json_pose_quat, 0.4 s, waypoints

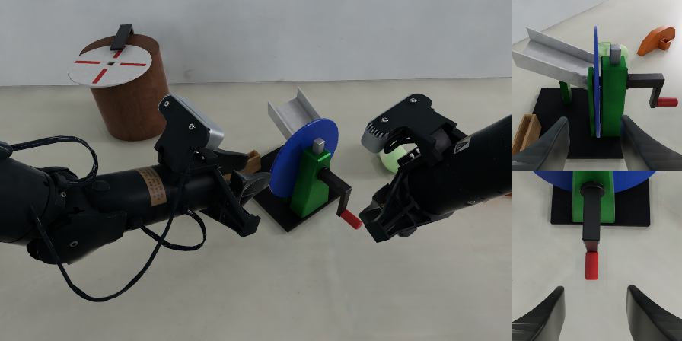R 274 -163 112, 36 31 -88, 64 -77 -1, 44. L 313 0 134, 60 -70 -39, -76 -65 0, 37. Camera 8 -15 451, 69 2 -72, 1 -100 -1
{"right": {"position": [0.274, -0.163, 0.112], "rotation": [0.087, -0.913, -0.327, -0.230], "gripper": 0.044}, "left": {"position": [0.313, 0.000, 0.134], "rotation": [0.231, 0.756, -0.349, 0.503], "gripper": 0.037}}

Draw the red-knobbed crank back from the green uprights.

{"right": {"position": [0.293, -0.142, 0.053], "rotation": [0.073, -0.920, -0.331, -0.199]}, "left": {"position": [0.344, -0.041, 0.114], "rotation": [0.239, 0.752, -0.356, 0.501], "gripper": 0.036}}
